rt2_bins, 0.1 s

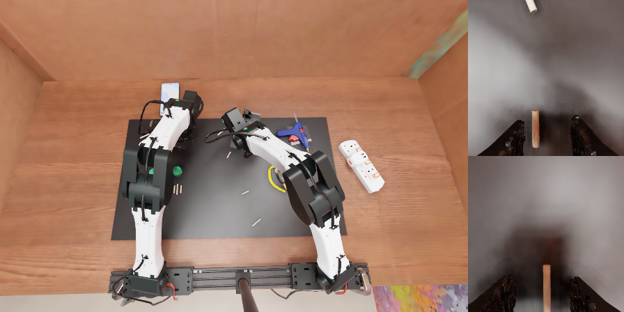R 462 -39 21, 41 -11 -91, -23 -97 2, 35. L 459 229 27, 4 39 -92, 99 -12 0, 30. Camera 80 33 853, 36 -2 -93, -3 -100 1

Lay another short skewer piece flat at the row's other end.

0 128 128 128 128 129 128 161 128 129 128 128 128 129 177
